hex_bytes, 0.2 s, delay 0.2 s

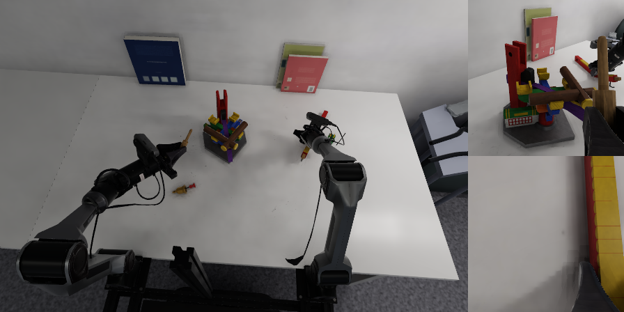R 334 928 628, 27 83 49, 88 0 -48, 29. L -146 708 445, 74 17 65, 66 -3 -75, 15. Camera 948, 2 86 51, 100 -2 0

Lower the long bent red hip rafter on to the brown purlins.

808804800800800800FFF800800800800800800FFF
